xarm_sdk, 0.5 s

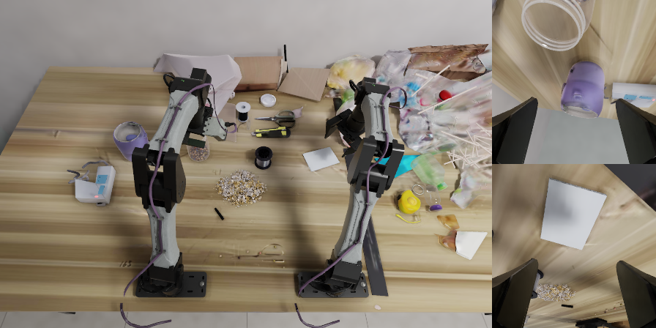R 448 -300 104, 10 4 -99, -83 -55 -10, 87. L 439 232 184, 22 18 -96, -97 17 -19, 87. Camera -165 36 926, 54 -2 -84, 0 -100 2
right.set_servo_cartesian([448.3, -299.6, 104.4, -174.2, -1.1, -56.6])
right.set_gripper_position(850)
left.set_servo_cartesian([438.8, 231.8, 184.1, -168.8, 12.4, -97.4])
left.set_gripper_position(850)

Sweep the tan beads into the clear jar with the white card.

right.set_servo_cartesian([460.0, -306.3, 57.0, -179.1, 1.6, -68.0])
left.set_servo_cartesian([462.8, 211.6, 161.5, -176.5, 18.6, -116.6])
